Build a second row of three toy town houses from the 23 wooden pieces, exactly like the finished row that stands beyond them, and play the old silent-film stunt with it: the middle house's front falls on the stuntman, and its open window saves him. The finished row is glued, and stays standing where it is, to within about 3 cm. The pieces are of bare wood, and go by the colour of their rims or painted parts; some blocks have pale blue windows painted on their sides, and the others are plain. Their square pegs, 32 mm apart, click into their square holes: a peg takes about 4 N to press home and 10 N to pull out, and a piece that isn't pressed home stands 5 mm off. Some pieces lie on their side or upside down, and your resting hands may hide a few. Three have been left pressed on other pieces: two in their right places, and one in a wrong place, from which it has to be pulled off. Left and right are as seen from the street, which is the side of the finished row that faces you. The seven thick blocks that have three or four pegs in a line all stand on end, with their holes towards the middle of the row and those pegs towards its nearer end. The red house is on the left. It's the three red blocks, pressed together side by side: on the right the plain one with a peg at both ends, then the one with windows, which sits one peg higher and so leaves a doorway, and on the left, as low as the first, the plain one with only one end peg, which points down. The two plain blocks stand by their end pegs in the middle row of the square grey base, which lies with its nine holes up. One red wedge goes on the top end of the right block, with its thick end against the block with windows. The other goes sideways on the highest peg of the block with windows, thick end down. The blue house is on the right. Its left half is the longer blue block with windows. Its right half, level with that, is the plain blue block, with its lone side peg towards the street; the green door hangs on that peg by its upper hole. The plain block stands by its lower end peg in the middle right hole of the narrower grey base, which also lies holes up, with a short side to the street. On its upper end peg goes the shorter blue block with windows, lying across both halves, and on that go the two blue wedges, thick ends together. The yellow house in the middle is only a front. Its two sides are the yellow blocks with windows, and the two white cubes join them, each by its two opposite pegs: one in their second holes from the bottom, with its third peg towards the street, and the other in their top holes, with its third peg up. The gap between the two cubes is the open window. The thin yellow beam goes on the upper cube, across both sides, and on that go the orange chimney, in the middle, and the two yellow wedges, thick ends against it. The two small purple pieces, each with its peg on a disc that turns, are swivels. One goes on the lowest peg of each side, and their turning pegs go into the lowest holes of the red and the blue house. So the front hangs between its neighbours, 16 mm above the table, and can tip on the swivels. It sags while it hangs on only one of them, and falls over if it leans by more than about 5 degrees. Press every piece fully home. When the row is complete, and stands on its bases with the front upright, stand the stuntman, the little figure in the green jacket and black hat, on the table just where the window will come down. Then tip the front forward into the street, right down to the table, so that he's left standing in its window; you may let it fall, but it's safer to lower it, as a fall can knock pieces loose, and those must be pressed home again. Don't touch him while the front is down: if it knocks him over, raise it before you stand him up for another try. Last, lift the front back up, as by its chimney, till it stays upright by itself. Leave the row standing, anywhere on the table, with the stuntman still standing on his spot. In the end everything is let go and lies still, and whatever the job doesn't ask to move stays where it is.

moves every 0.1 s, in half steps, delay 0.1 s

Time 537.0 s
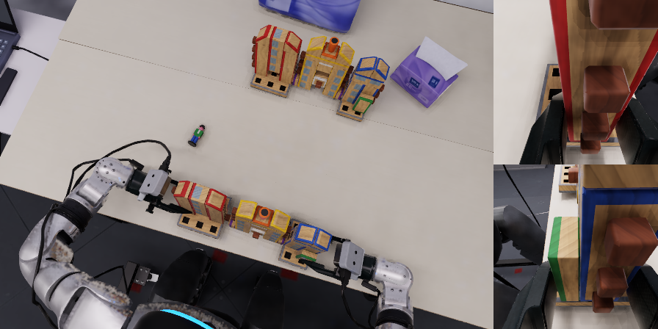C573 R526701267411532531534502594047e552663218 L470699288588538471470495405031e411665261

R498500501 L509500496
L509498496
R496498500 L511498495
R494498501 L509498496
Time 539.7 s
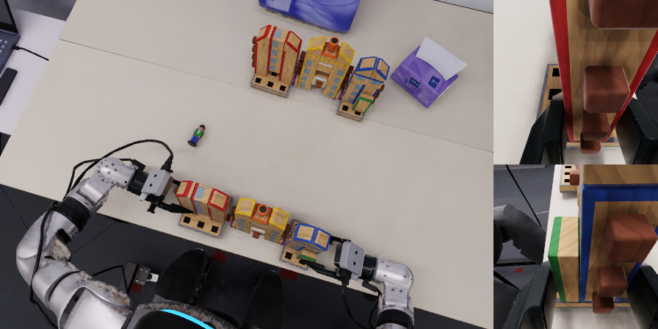C573 R527702266411533531534502594047e552662218 L470699288587540471471495405031e410663262

L507500496
L506500495
L506498495
L507498496
L506498495
L506498495
L507498496
L482498504
L459498511
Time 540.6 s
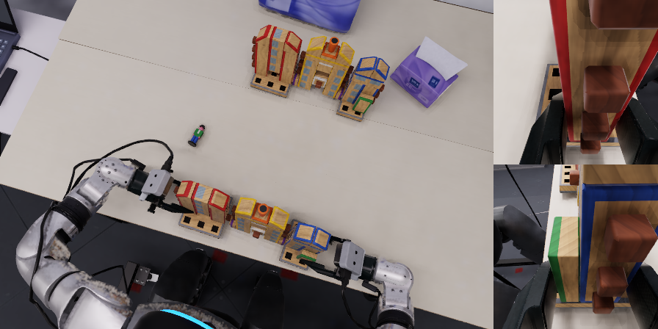C573 R527702266411533532534502594047e552662218 L470699288587540471470495405031e410663262

L445500500498500496490
L450502489498498496490
L458504478498500496490
L468502485500500496490
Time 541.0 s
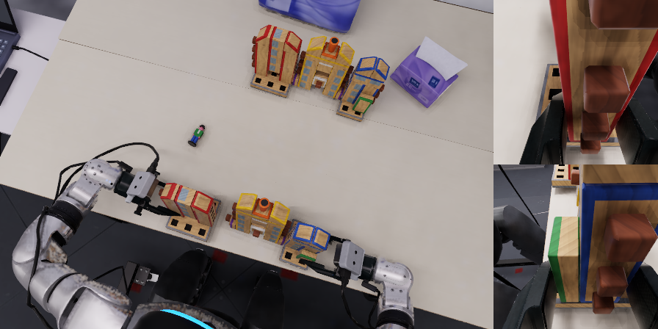C573 R526702267411533532534502594047e552662218 L463700286588537469469494405031e409663260

L473502486
L479502488498500501490e490482498
L483502488e490480503
L485504487497500499490
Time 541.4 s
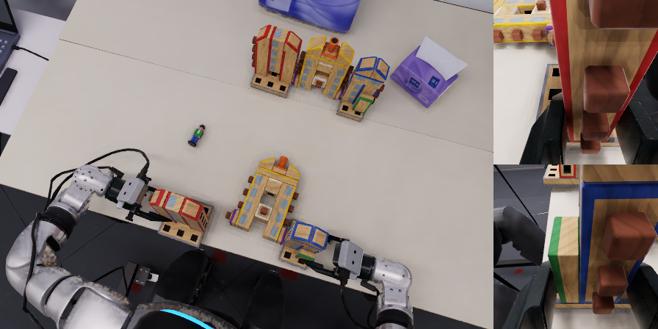C573 R526702267411533532534502594047e552662218 L459700283588535468468495405031e407662258

L485506487
L483506488
L485506487496500502490
L488504495
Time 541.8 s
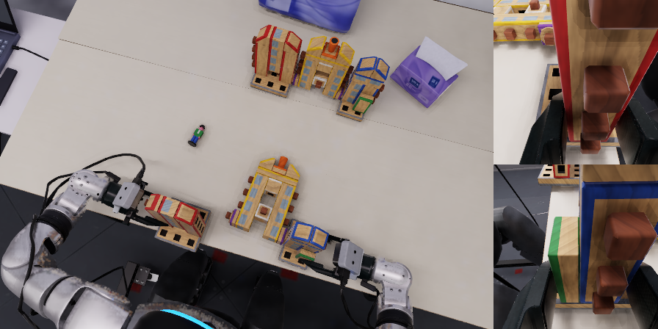C573 R526702267411533532534502594047e552662218 L457700281589534468468494405031e406661257

L491502500
L492504502e498488505
L494502501e498488505
L494504501
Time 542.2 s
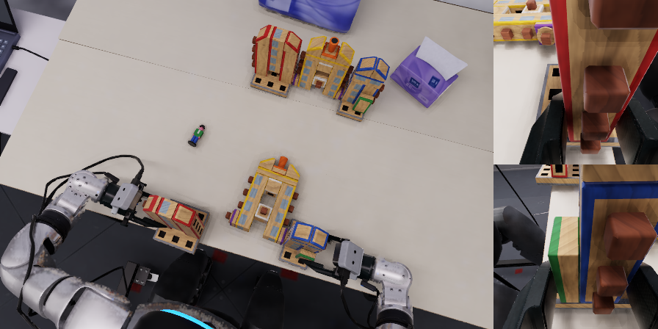C573 R526701267411533531534502594047e552662218 L457700280588533467467494406031e406661257

L496504500
L494504501
L496502500
hold
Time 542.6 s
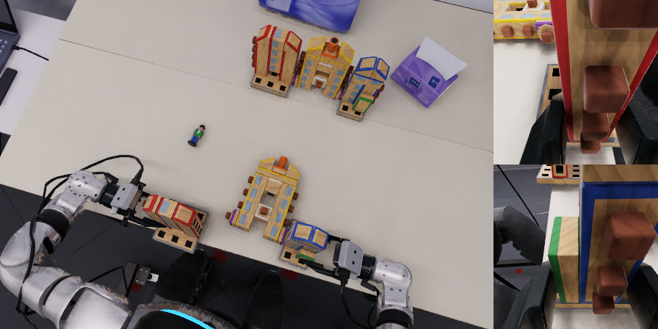C573 R526701267411533531534502594047e552662218 L456700280588534467468494406031e406660258

hold
hold
hold
R502500499501500502490
R502500499500500504490
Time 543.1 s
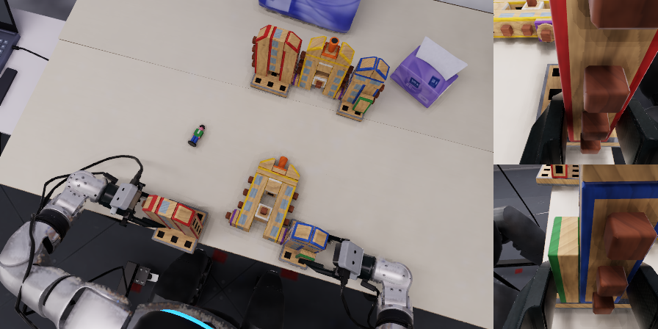C573 R526701267411533531534502594047e552662218 L456700280588534467468493406031e406660258

R503500501501502506490
hold
R500500500503502505490
R500500500
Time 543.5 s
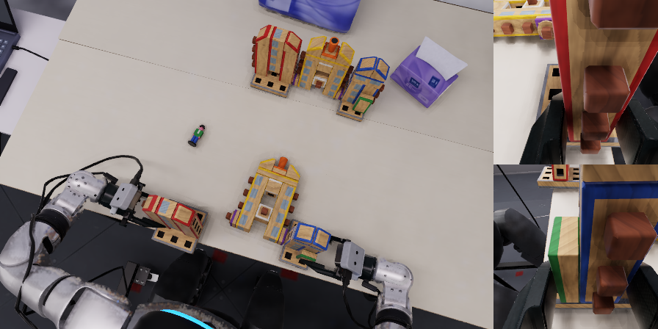C573 R526701266410530531534502594047e551663219 L456700280588534467468493406031e406660258

R501500502503500505490
R500500500
R503500501503502505490
hold
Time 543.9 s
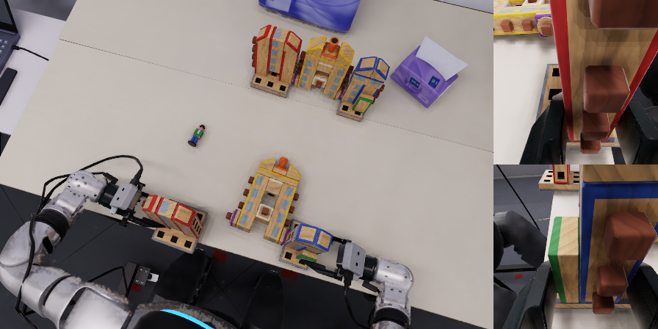C573 R527701266409528532533502594047e551665219 L456700280588534467468493406031e406660258

hold
hold
hold
hold
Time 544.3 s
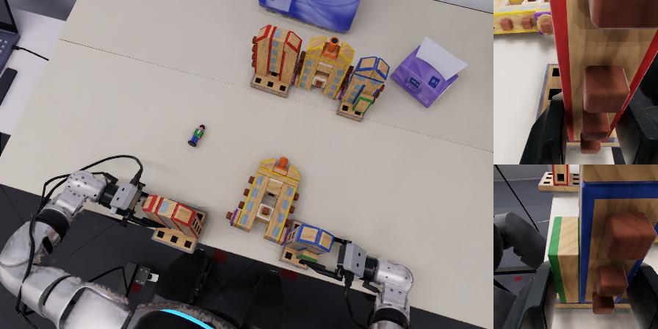C573 R527701266409526532534502594047e550665219 L456700280588534467468493406031e406660258

L513498509499500503490
L526498521497502504490
L538496528496502506490
L537500526495504509490
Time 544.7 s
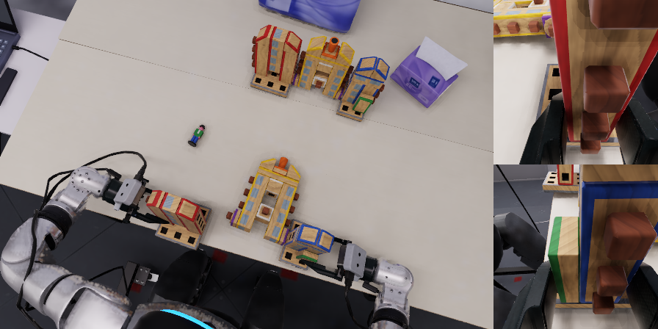C573 R527701266409526532534502594047e550665219 L459699283588534468468493406031e407660260

L530504521494504510490
L528502517495504507490
L520504514495502507490
L517502512496502506490
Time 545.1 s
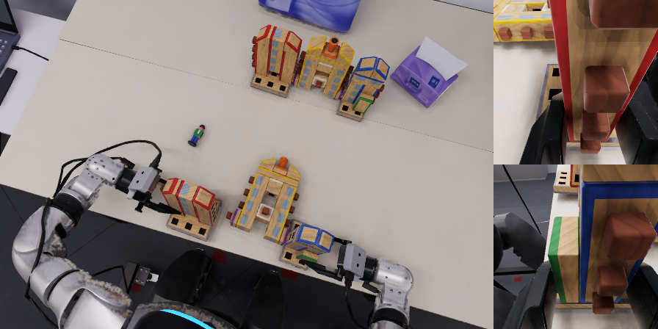C573 R527701266409526532534502594047e550665219 L464699288586537466468489406031e410661264

L516500510
L516500510e511492519
L516500510499502503490e511492519
L516498510
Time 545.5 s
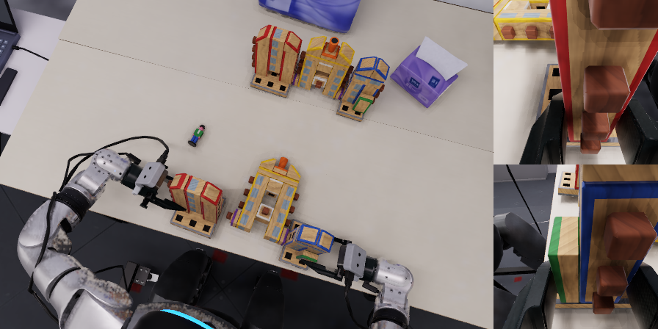C573 R527701266409526532534502594047e550665219 L467699289585539465467487406031e412661266

L513498509498502501490
L511496508
L506496504
L505498502
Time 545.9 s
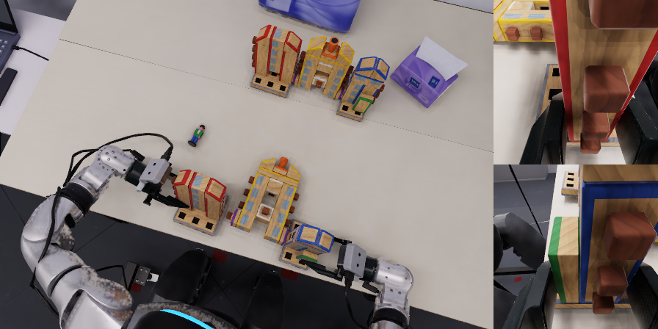C573 R527701266409526532534502594047e550665219 L468699291585539464467485407031e413660268

L505496502
L505496502
L503498501
hold
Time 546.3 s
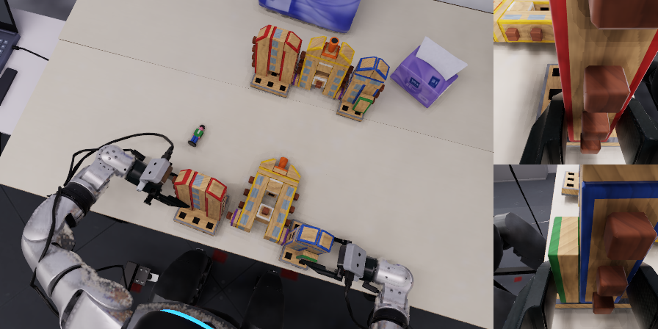C573 R527701266409526532534502594047e550665219 L468699291585539464467485407031e413660268

hold
hold
hold
L504496500
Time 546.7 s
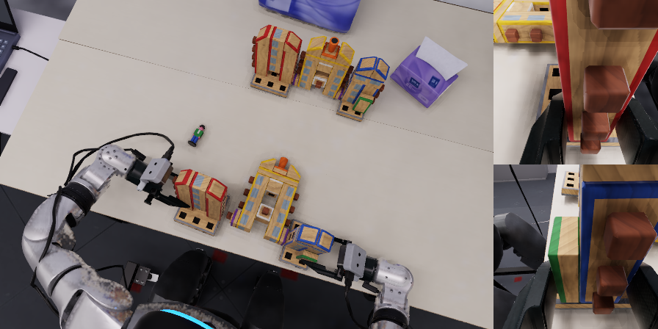C573 R527701266409526532534502594047e550665219 L469699291584539463466485407031e414660269

L510494497
L512496497
L509498496
L505500497
L507500496
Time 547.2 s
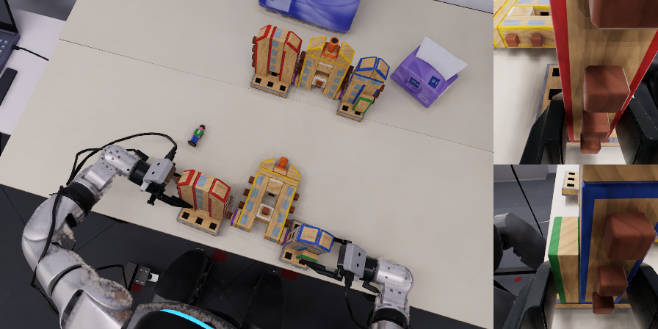C573 R527701266409526532534502594047e550665219 L470699290585539463466486407031e414660269

R498498501 L505500496
R498498501501498502490 L505500496
L505500496
R497500499 L505502496
